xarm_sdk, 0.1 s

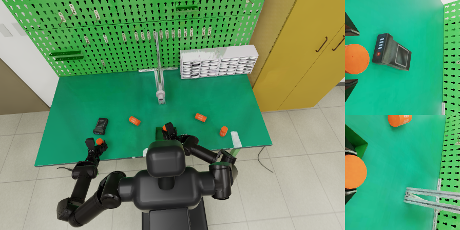R 510 0 76, 81 32 -50, 37 -93 1, 47. L 440 497 73, 86 10 -50, 12 -99 0, 69. Camera -185 -33 1394, 53 -2 -85, -7 -100 -3
right.set_servo_cartesian([510.0, 0.3, 75.8, 179.2, -60.3, 22.4])
right.set_gripper_position(371)
left.set_servo_cartesian([440.0, 496.6, 72.8, -179.9, -59.7, 6.8])
left.set_gripper_position(549)

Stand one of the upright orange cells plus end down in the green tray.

right.set_servo_cartesian([510.1, 1.2, 70.4, 179.9, -60.1, 21.9])
right.set_gripper_position(238)
left.set_servo_cartesian([441.9, 494.7, 69.5, -180.4, -59.8, 7.2])
left.set_gripper_position(556)
